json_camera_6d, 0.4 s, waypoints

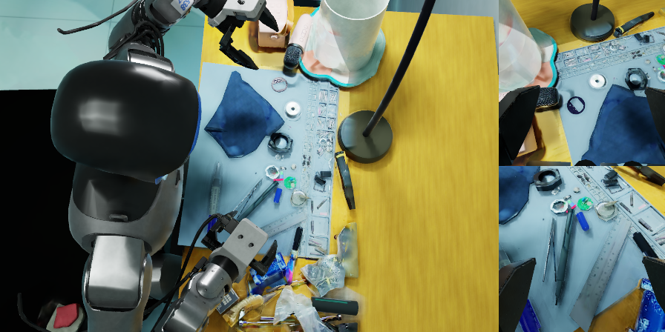R 7 112 832, 44 -48 76, 80 60 -9, 82. L 25 -212 839, 72 51 48, -43 86 -27, 82. Camera 915, 0 -27 -96
{"right": {"position": [0.007, 0.112, 0.832], "rotation": [0.413, -0.644, -0.644, 0.796, 0.599, -0.088], "gripper": 0.082}, "left": {"position": [0.025, -0.212, 0.839], "rotation": [0.551, 0.010, -0.834, -0.427, 0.863, -0.272], "gripper": 0.082}}

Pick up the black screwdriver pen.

{"right": {"position": [-0.033, 0.105, 0.853], "rotation": [0.564, -0.578, -0.590, 0.732, 0.681, 0.032], "gripper": 0.082}, "left": {"position": [0.025, -0.212, 0.839], "rotation": [0.551, 0.010, -0.835, -0.427, 0.863, -0.271], "gripper": 0.082}}
